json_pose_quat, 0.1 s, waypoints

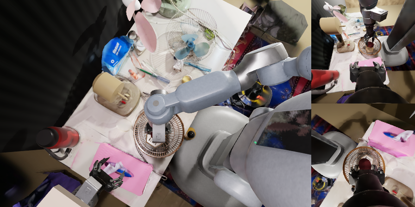R 282 95 88, -12 19 -97, 84 54 0, 63. L 347 280 210, -4 -47 -88, -100 9 0, 74. Camera 274 124 1071, 9 -14 -99, -84 -55 0
{"right": {"position": [0.282, 0.095, 0.088], "rotation": [0.099, -0.476, -0.872, -0.056], "gripper": 0.063}, "left": {"position": [0.347, 0.280, 0.210], "rotation": [0.180, 0.655, -0.716, 0.164], "gripper": 0.074}}

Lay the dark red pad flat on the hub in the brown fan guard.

{"right": {"position": [0.284, 0.094, 0.075], "rotation": [0.096, -0.474, -0.874, -0.052], "gripper": 0.057}, "left": {"rotation": [0.179, 0.658, -0.713, 0.164]}}
